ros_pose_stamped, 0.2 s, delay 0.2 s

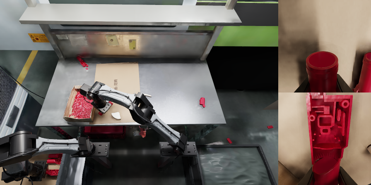R 227 197 200, 3 5 -100, -57 -82 -6, 25. L -102 528 42, 0 0 -100, 100 0 0, 25. Camera -184 -7 1077, 53 -2 -85, -1 -100 2
right_pose: {position: {x: 0.2274, y: 0.1965, z: 0.2005}, orientation: {x: -0.955, y: 0.296, z: -0.006, w: 0.027}}
right_gripper: {position: 0.0248}
left_pose: {position: {x: -0.1020, y: 0.5277, z: 0.0420}, orientation: {x: -0.706, y: -0.708, z: 0.001, w: 0.001}}
left_gripper: {position: 0.0252}

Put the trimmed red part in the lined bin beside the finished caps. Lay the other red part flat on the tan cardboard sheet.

right_pose: {position: {x: 0.2260, y: 0.1941, z: 0.1856}, orientation: {x: -0.955, y: 0.296, z: -0.004, w: 0.014}}
right_gripper: {position: 0.0000}
left_pose: {position: {x: -0.1000, y: 0.5229, z: 0.0226}, orientation: {x: -0.707, y: -0.707, z: 0.008, w: -0.008}}
left_gripper: {position: 0.0000}
